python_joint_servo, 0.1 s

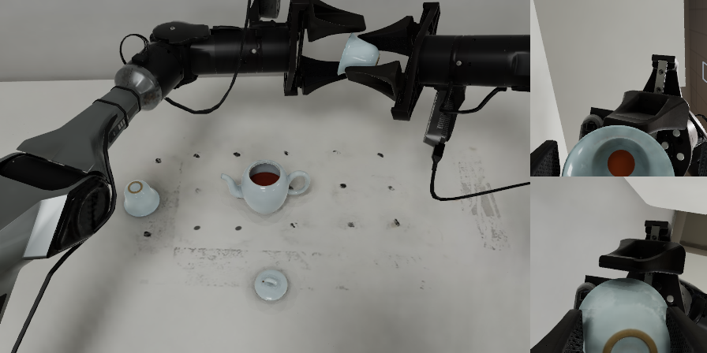R joints -2 118 -81 88 59 46, 487 -120 225, 42 86 -30, -90 36 -24, 45. L joints -21 154 -139 -93 66 18, 499 -103 233, 5 -100 -3, -11 -3 99, 77. Camera 9 5 636, 58 1 -81, -1 -100 -2
right.servo_j([-0.030, 2.059, -1.419, 1.539, 1.035, 0.811])
right.gripper.move(0.045)
left.servo_j([-0.363, 2.683, -2.430, -1.615, 1.156, 0.318])
left.gripper.move(0.077)

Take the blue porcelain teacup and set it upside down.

right.servo_j([-0.035, 2.059, -1.422, 1.534, 1.048, 0.805])
right.gripper.move(0.028)
left.servo_j([-0.358, 2.695, -2.445, -1.606, 1.177, 0.308])
left.gripper.move(0.078)
